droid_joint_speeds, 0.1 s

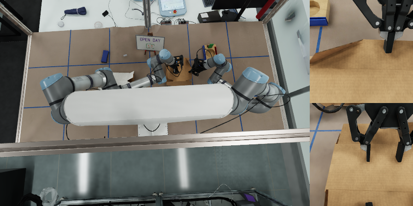R joints 50 -90 98 -23 136 -10, 411 -355 158, 3 58 -82, 100 -5 0, 0. L joints -27 -164 -51 -125 -116 12, 449 -255 145, -2 -44 -90, -100 5 0, 61. Camera -189 -24 1645, 22 0 -98, -6 -100 -1

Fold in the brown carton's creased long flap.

[-0.14, 0.10, -0.17, 0.10, -0.14, 0.05, 1.00, 0.00, 0.00, 0.00, 0.00, 0.00, 0.00, 0.31]
